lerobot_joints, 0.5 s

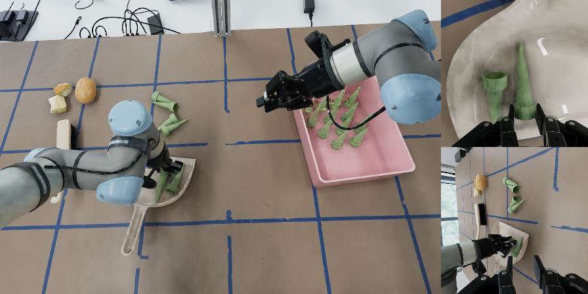R joints 83 -79 107 -109 -41 -12, 541 -100 231, 0 77 -64, 0 -64 -77, 32. L joints -98 -108 -123 -38 91 191, 460 178 24, 1 0 -100, 32 95 0, 31. Camera 177 -14 797, 42 3 -91, -2 -100 -5
{"right_j1.pos": 83.0, "right_j2.pos": -78.8, "right_j3.pos": 106.8, "right_j4.pos": -108.9, "right_j5.pos": -40.9, "right_j6.pos": -12.1, "right_grip.pos": 36, "left_j1.pos": -97.8, "left_j2.pos": -107.6, "left_j3.pos": -122.8, "left_j4.pos": -38.0, "left_j5.pos": 90.6, "left_j6.pos": 190.6, "left_grip.pos": 36}

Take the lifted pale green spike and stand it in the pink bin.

{"right_j1.pos": 83.0, "right_j2.pos": -78.8, "right_j3.pos": 106.8, "right_j4.pos": -108.9, "right_j5.pos": -40.9, "right_j6.pos": -12.1, "right_grip.pos": 36, "left_j1.pos": -96.9, "left_j2.pos": -101.9, "left_j3.pos": -118.9, "left_j4.pos": -47.6, "left_j5.pos": 85.9, "left_j6.pos": 181.3, "left_grip.pos": 1}
